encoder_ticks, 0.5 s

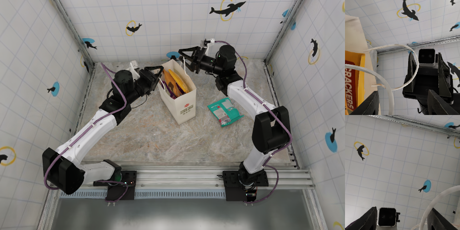R joints 21 98 78 25 -46 83, 424 -14 379, 40 91 6, 21 -3 -98, 44. L joints -30 70 59 3 11 -74, 351 75 361, 76 -63 -12, -6 -26 96, 44. Camera -174 0 943, 49 3 -87, 1 -100 -3
2282,3164,2937,2335,1529,2987,44,1702,2849,2724,2084,2168,1202,44

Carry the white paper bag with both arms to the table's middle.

2236,3108,2867,2317,1474,2996,44,1725,2758,2690,2000,2182,1218,44
